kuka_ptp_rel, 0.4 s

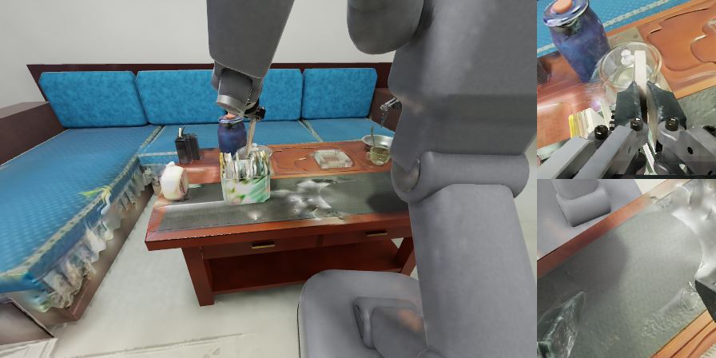R joints 42 54 -88 94 33 27 -70, 348 -52 283, -43 28 -86, 34 93 13, 88. L joints 171 -60 -96 -132 -55 -15 11, 229 485 345, 87 2 -50, -10 -97 -22, 8. Camera -485 389 550, 85 5 -53, 6 -100 0

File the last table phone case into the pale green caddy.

R: PTP_REL {A1 0.81, A2 0.36, A3 -1.08, A4 0.00, A5 0.26, A6 0.24, A7 0.47}
R: GRIP(88.0)
L: PTP_REL {A1 -2.65, A2 3.60, A3 -13.33, A4 5.52, A5 -22.47, A6 28.18, A7 -0.24}
L: GRIP(0.0)
